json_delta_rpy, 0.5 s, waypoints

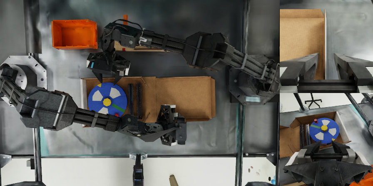R -1 117 65, -75 15 -64, 19 98 1, 44. L -167 -170 40, 2 -74 -67, -100 -2 0, 25. Camera -22 5 864, -3 -1 -100, 0 -100 1

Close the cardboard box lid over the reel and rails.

{"right": {"position": {"x": 0.7, "y": -2.8, "z": -11.1}, "rotation": {"roll": -1.5, "pitch": -0.7, "yaw": -0.4}, "grip": 0.83}, "left": {"position": {"x": 0.3, "y": -0.2, "z": 0.1}, "rotation": {"roll": -0.1, "pitch": -0.1, "yaw": 0.0}, "grip": 0.25}}
